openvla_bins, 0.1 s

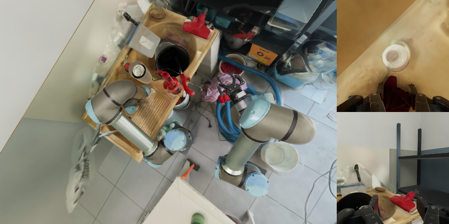R 306 -203 971, -45 -86 22, 86 -49 -13, 65. L -277 -83 1516, 22 14 96, -94 28 18, 43. Camera 1407, -23 -13 -97

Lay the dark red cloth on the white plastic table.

128 128 128 128 128 128 187 119 133 111 128 128 128 6
